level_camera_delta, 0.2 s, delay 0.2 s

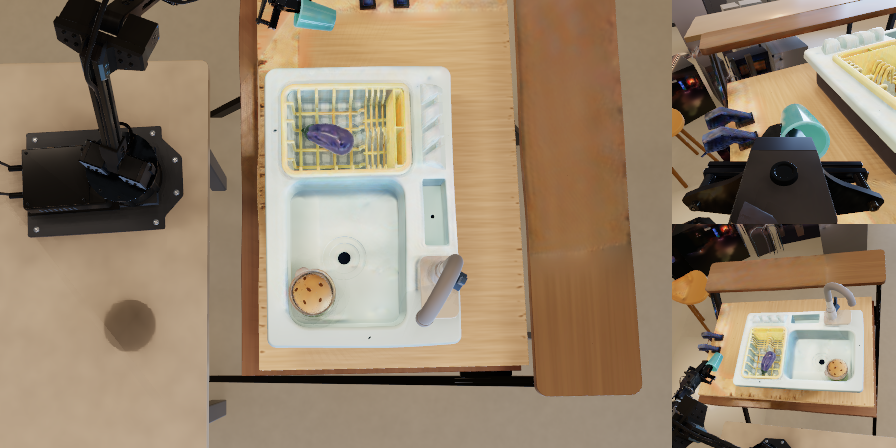R -46 1156 504, 93 31 -21, -26 12 -96, 7. Camera 1229, 0 99 16, 100 0 0

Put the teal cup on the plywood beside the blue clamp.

R499572500483486488493
